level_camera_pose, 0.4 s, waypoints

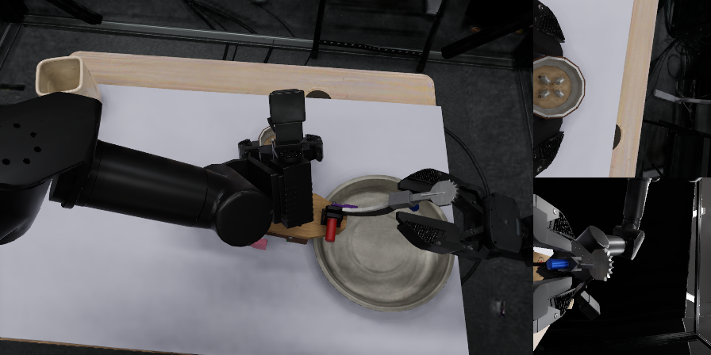R 187 540 206, -94 -29 16, 17 0 99, 34. L 20 716 398, -7 71 70, 100 0 9, 72. Camera 759, 0 91 41, 100 0 0
R547635302406471516517500599034 L505679349493571570600500509072

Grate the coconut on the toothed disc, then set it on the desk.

R546635301406471516517500599034 L505676349494571570599499510031
